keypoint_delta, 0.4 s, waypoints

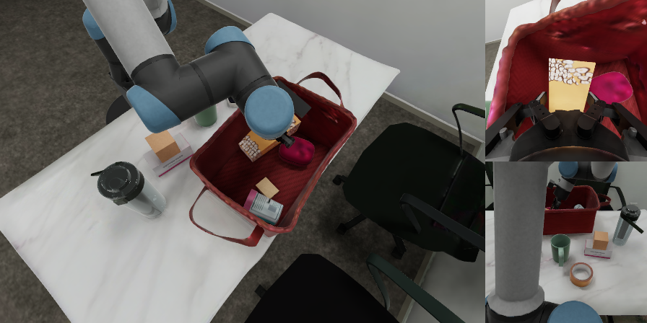R 76 510 363, 13 86 50, 74 25 -62, 85. Camera 603, -1 89 45, 100 1 0

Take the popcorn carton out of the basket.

R497512499503496507509498500
